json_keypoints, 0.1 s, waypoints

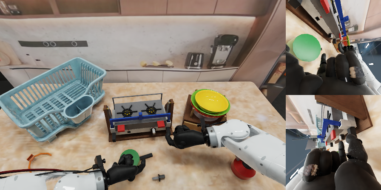R 453 -126 94, 64 35 -68, 32 -93 -18, 24, tips -4 -135 184, -6 -164 184, -10 -140 106, 3 -137 95, 18 -130 87. L 353 56 86, 78 4 -62, 11 -99 8, 90, tips -43 99 185, -39 211 186, -15 141 92, 4 140 85, 17 139 82. Camera 92 -13 692, 70 2 -71, 2 -100 -1
{"right": {"points": [376.1, -167.8, 176.0, 446.2, -104.9, 98.3, 460.3, -146.1, 90.4], "thumb": [-3.8, -135.3, 183.7], "index": [-5.8, -163.7, 183.7], "middle": [-9.6, -140.3, 105.7], "ring": [3.1, -137.3, 94.9], "little": [18.3, -130.3, 87.4]}, "left": {"points": [258.7, 51.0, 160.5, 358.8, 1.2, 90.3, 346.3, 110.4, 81.6], "thumb": [-43.4, 99.3, 185.3], "index": [-39.0, 211.1, 185.6], "middle": [-14.6, 140.8, 92.0], "ring": [3.7, 140.2, 85.1], "little": [17.1, 139.1, 81.5]}}

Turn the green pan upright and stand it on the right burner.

{"right": {"points": [377.1, -167.5, 177.3, 446.1, -102.8, 99.5, 461.8, -148.7, 90.8], "thumb": [-3.3, -135.8, 183.4], "index": [-5.5, -163.2, 183.4]}, "left": {"points": [268.0, 52.1, 135.6, 369.5, 2.0, 66.4, 355.6, 114.0, 57.5], "thumb": [-42.5, 100.1, 185.5], "index": [-38.0, 210.4, 185.7]}}
